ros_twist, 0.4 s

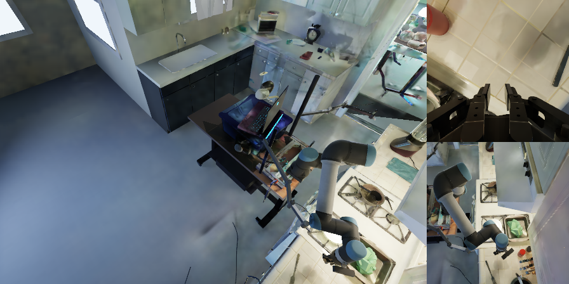R 465 -478 104, 0 0 -100, -83 -56 0, 22. Camera 203 -1107 1412, -48 43 -77, 67 75 0

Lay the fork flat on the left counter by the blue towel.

twist: {linear: {x: -0.148, y: -0.206, z: -0.046}, angular: {x: 0.00, y: 0.00, z: -0.26}}
gripper: {position: 0.028}
